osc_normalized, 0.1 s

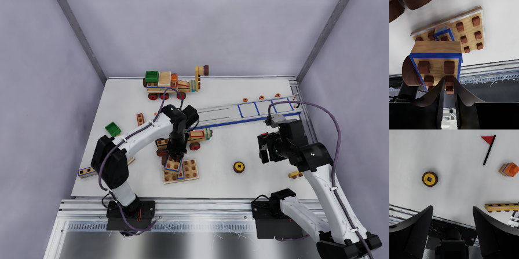R 177 -255 198, 56 15 -82, 27 -96 2, 66. L 181 105 131, -4 -1 -100, -18 -98 2, 13. Camera -173 15 960, 51 2 -86, 1 -100 -2

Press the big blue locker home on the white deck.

[0.000, 0.000, 0.000, 0.000, 0.000, 0.000, -0.58, -0.015, 0.048, -0.070, -0.008, -0.006, 0.095, 1.00]
